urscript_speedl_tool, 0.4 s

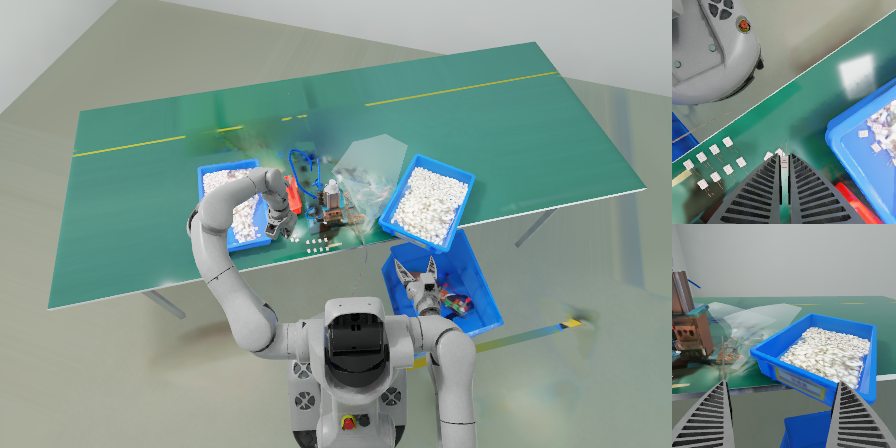R 277 1245 534, -6 38 92, 100 -2 7, 119. L -209 1321 684, -2 100 4, -93 -4 36, 8. Camera 1417, 0 87 48, 100 1 0

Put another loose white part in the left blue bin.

speedl(in_tool([0.000, 0.000, 0.000, 0.00, 0.00, 0.00]), a=5) # right
rq_move(2) # right
speedl(in_tool([0.016, 0.236, -0.014, -0.13, -0.14, 0.03]), a=5) # left
rq_move(245) # left
